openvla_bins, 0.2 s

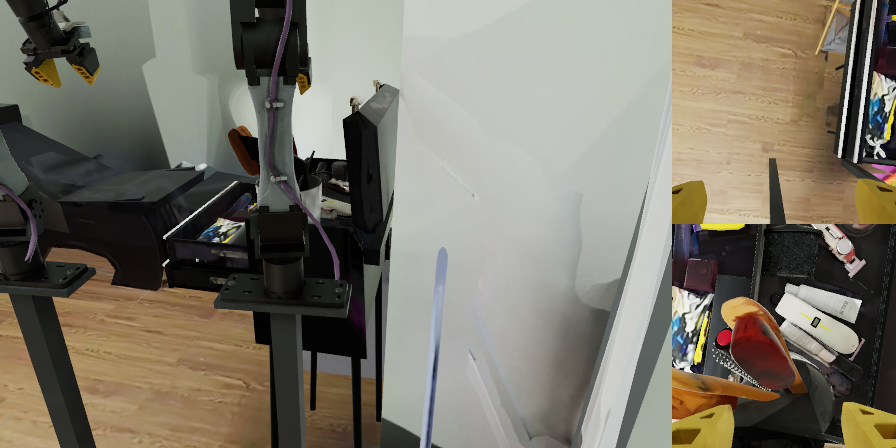R -96 -267 905, 8 68 73, 100 -2 -9, 47. L -534 -293 932, 11 65 75, 99 -4 -11, 65. Camera 409, 0 -91 -41

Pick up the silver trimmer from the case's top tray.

144 124 166 118 116 106 126 151 119 141 127 132 91 179
